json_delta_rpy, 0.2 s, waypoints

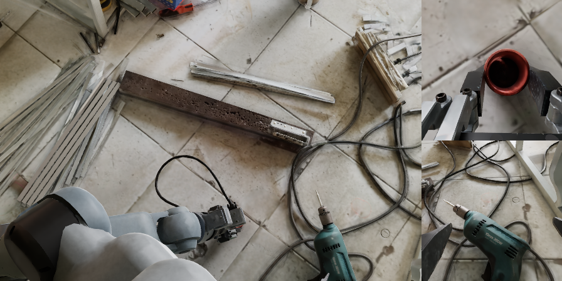R 301 -205 229, 80 14 -58, 16 -99 -3, 101. L 254 77 19, 44 -23 -87, -46 -89 0, 39. Camera 110 35 1441, 17 17 -97, 70 -71 0

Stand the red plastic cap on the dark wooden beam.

{"left": {"position": {"x": -0.6, "y": 0.9, "z": 29.3}, "grip": 0.32}}
